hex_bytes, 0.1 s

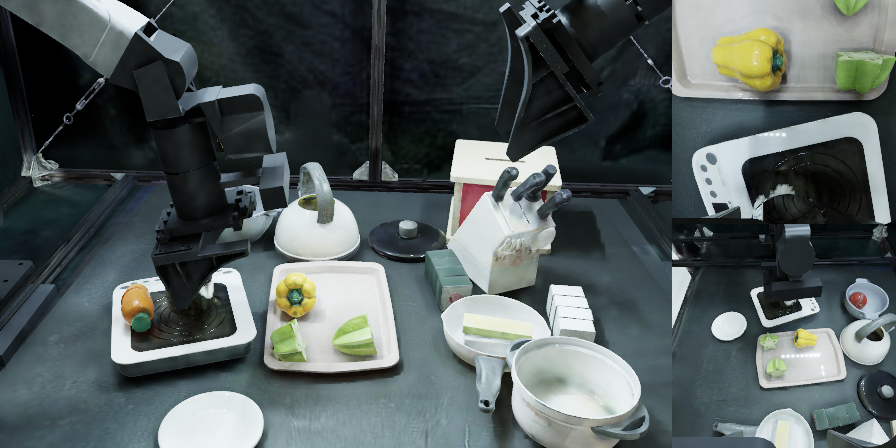R 172 218 596, -75 66 7, 8 -1 100, 73. L -176 412 637, 16 99 2, 4 1 -100, 74. Camera 474, 0 47 88, 100 0 0

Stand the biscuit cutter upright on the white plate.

8008008008008008000368167FD7EA7FF8147FD44E
